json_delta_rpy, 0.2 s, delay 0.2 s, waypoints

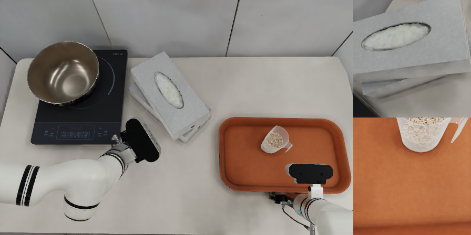R 243 -290 26, 26 0 -97, -1 -100 0, 59. L 376 126 138, 52 -10 -85, -77 -49 -41, 25. Camera 158 -1 858, 37 3 -93, 1 -100 -3

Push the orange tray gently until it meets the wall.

{"right": {"position": {"x": 53.7, "y": -0.5, "z": 0.6}, "rotation": {"roll": -0.2, "pitch": 0.7, "yaw": 0.8}, "grip": 1.00}, "left": {"position": {"x": -0.2, "y": -0.7, "z": -0.8}, "rotation": {"roll": -0.3, "pitch": 0.2, "yaw": 0.2}, "grip": 0.41}}
